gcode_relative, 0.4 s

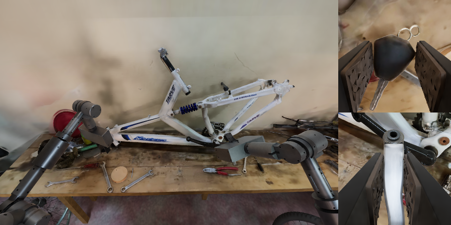R 504 -218 225, 68 25 -69, 37 -93 3, 14. L 599 349 102, 10 -4 -99, -40 -92 0, 35. Base. Head 0 35. Camera 77 -1 718, 81 0 -59, 0 -100 -1

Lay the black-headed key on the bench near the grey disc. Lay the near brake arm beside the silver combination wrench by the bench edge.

T1 G91 G1 X-5.0 Y62.8 Z-86.0 A2.1 B-0.7 C2.6 S0.0
T2 G91 G1 X-3.9 Y43.0 Z-1.4 A0.0 B0.1 C-3.3 S28.9
M100 (base) 0.0 -0.1 -0.1
